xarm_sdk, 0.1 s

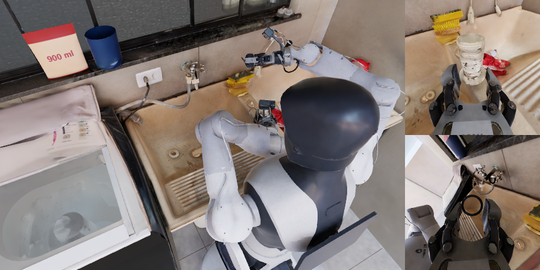R 545 -154 569, 46 87 -14, 66 -45 -60, 47. L 430 -216 326, 83 -49 -26, -50 -87 1, 60. Camera -223 436 1261, 56 -28 -78, -44 -90 0
right.set_servo_cartesian([545.1, -154.0, 568.8, -103.2, -51.7, -17.6])
right.set_gripper_position(317)
left.set_servo_cartesian([429.7, -216.0, 326.5, 178.6, -74.9, -28.7])
left.set_gripper_position(402)

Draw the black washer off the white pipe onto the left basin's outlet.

right.set_servo_cartesian([545.0, -153.9, 568.8, -103.2, -51.7, -17.7])
right.set_gripper_position(245)
left.set_servo_cartesian([428.7, -224.0, 304.9, 178.2, -74.9, -28.4])
left.set_gripper_position(128)
